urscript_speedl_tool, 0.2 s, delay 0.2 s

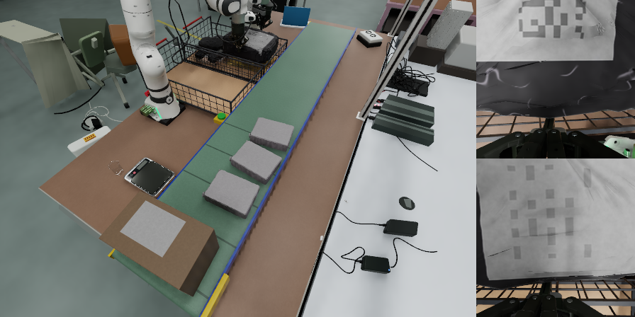R -2 674 1348, 4 100 5, 88 -2 -48, 0. L 149 671 1610, -18 98 8, -87 -19 46, 1. Camera 872, -1 80 60, 100 1 0

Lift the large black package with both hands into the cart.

speedl(in_tool([-0.007, 0.001, 0.076, 0.01, 0.01, 0.01]), a=5) # right
rq_move(255) # right
speedl(in_tool([-0.009, -0.021, 0.079, 0.00, 0.02, 0.00]), a=5) # left
rq_move(255) # left
